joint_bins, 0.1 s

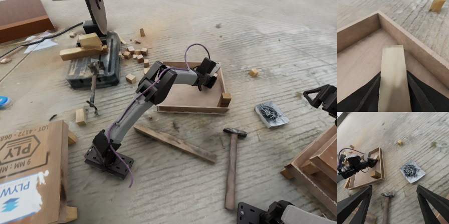R joints -17 74 70 -41 -33 0, 358 -323 302, 74 34 -59, 12 -92 -38, 79. L joints -26 153 119 -5 -5 -4, 617 23 33, 73 -27 -62, -35 -94 0, 37. Camera -118 7 701, 53 20 -82, 36 -93 1

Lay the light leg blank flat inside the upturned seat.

128 128 128 128 128 128 223 128 128 128 128 128 128 0
